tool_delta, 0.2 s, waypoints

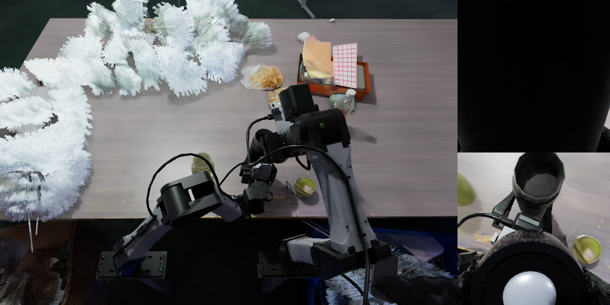R 138 605 402, -12 91 41, 96 0 27, 69. L 111 814 501, 11 3 99, 99 6 -11, 74. Camera 912, 1 84 54, 100 -1 0

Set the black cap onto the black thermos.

R500500500500500500459 L520519462492502495459
